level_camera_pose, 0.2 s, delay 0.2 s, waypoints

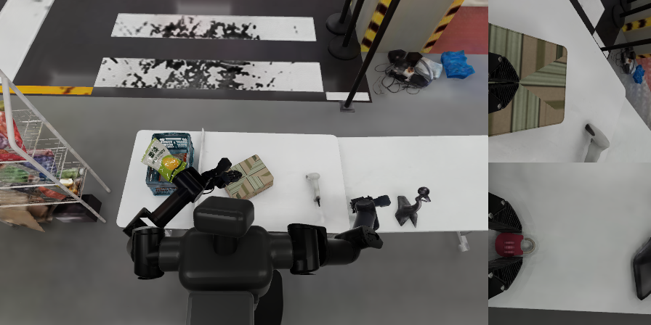R 630 1539 515, 32 95 6, 17 1 -99, 30. L -22 1360 666, 63 65 43, 56 0 -83, 0. Camera 1513, 0 88 48, 100 0 0
R658885379532595506517501401030 L495840416563565543556500417000

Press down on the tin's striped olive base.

R658885379532595506517501401048
